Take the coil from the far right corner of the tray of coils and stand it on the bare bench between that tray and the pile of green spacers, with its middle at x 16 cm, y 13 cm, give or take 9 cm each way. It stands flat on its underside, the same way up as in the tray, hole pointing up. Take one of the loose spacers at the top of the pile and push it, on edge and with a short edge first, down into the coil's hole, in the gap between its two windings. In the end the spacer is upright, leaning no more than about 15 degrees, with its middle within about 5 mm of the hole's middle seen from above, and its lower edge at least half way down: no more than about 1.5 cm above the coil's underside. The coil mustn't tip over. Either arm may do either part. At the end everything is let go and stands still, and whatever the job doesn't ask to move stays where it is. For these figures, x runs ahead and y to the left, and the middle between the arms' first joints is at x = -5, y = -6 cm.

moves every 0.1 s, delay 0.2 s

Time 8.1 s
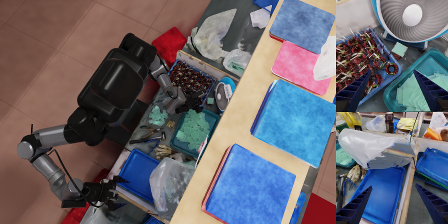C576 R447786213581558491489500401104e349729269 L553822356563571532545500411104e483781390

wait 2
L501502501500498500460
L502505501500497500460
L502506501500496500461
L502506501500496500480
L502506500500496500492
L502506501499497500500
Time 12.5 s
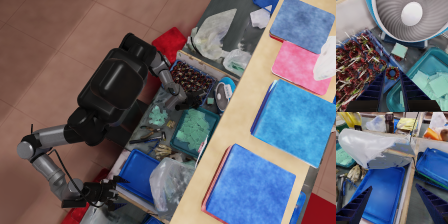C576 R447786213581558491489500401104e349729269 L553822357566572522531500405032e483779399

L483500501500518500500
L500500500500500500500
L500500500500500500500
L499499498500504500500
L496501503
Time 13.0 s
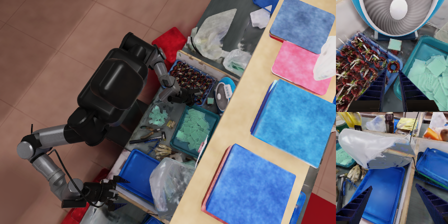C576 R447786213581558491489500401104e349729269 L550821356569571509513500401031e478778409

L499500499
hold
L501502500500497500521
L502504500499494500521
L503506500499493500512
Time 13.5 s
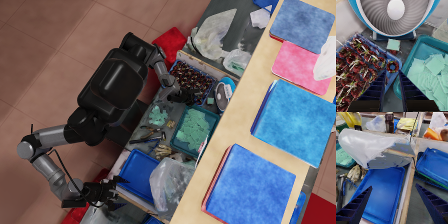C576 R447786213581558491489500401104e349729269 L549822356569572509513500401039e477778408

L503506501500493500500
L503506501500493500500e492507482
L502504501500495500500e491506486
L502505502500495501500
L503506502500493500500
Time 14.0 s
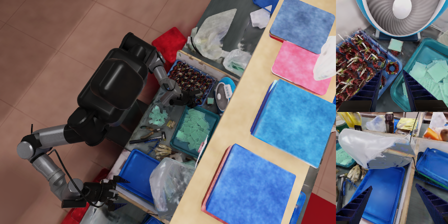C576 R447786213581558491489500401104e349729269 L550824356568572516524499403051e476780402

L503506501500492500500
L502506501501492501500
L504505501500492500500
L503504501500495500500
L502505502500495500500
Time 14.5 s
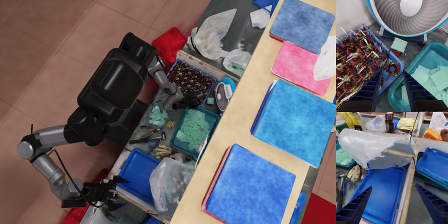C576 R447786213581558491489500401104e349729269 L552827356565572525536499407051e476782395

L503505501500493500500
L503506501500492500500
L503506501500492500500
L503506502501492501500
L502503501501495501500
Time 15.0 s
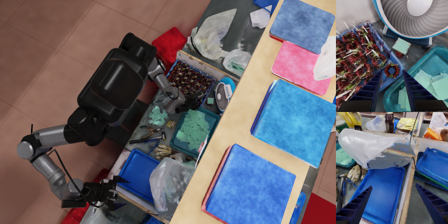C576 R447786213581558491489500401104e349729269 L553830357562572532547499412051e478782390

L501504501e507499501
L500506501e506498505
L500507501
L500507500
L500507501
